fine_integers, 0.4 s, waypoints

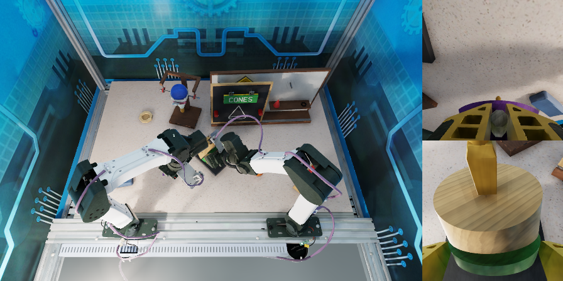R 304 -17 66, 54 51 -67, 68 -73 -1, 77. L 188 137 149, 17 21 -96, -79 61 -1, 12. Camera -158 -4 961, 50 0 -87, -1 -100 -1
30416,-1731,6591,-24424,-9483,-10782,7748,18798,13700,14881,-12815,25925,1619,1170

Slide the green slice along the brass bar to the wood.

30900,-1278,6591,-24418,-9509,-10793,7138,18799,13705,14873,-12815,25923,1609,0
